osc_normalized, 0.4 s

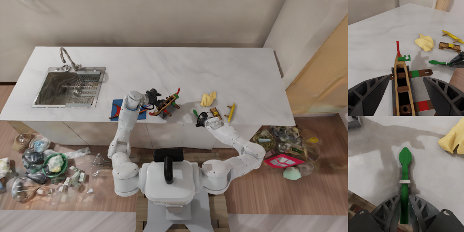R 516 -220 14, 58 26 -77, 41 -91 0, 9. L 590 60 215, 45 -66 -60, -83 -57 0, 49. Camera -182 -29 1351, 48 1 -88, -2 -100 -2

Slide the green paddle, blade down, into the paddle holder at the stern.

[0.041, 0.054, 0.196, 0.112, 0.001, -0.124, 1.00, 0.000, 0.000, 0.000, 0.000, 0.000, 0.000, -0.31]
